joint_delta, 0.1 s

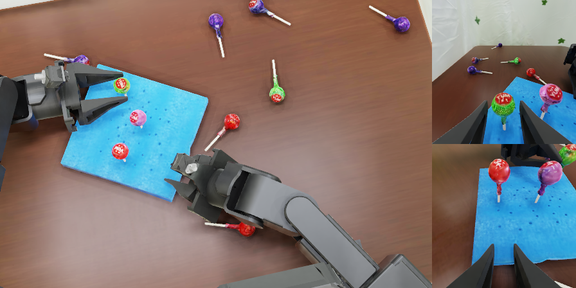R joints 4 5 30 -96 -2 24 35, 317 62 30, 49 67 -56, 81 -58 1, 23. L joints 48 -25 -71 36 -2 -59 67, 469 121 64, -1 -100 -10, -100 1 0, 38. Camera 107 43 1055, 23 -5 -97, -22 -98 0

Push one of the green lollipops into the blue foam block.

R498500497499496500512501 L502491504514511491491501
